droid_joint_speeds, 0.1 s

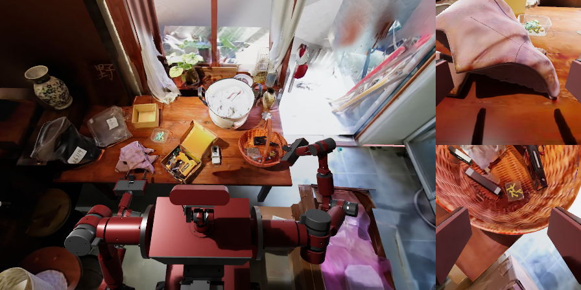R joints 136 -50 -100 -100 57 109 -31, 491 -426 164, 41 20 -89, 76 -62 21, 62. L joints -51 -93 107 -137 28 32 -18, 392 414 83, 93 -1 -37, 0 -100 3, 92. Camera -160 -45 1350, 51 0 -86, 1 -100 1

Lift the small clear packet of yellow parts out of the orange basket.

[0.34, -0.09, -0.25, 0.35, -0.01, 0.19, -0.29, 0.33, 0.00, 0.00, 0.00, 0.00, 0.00, 0.00, 0.00, 0.00]
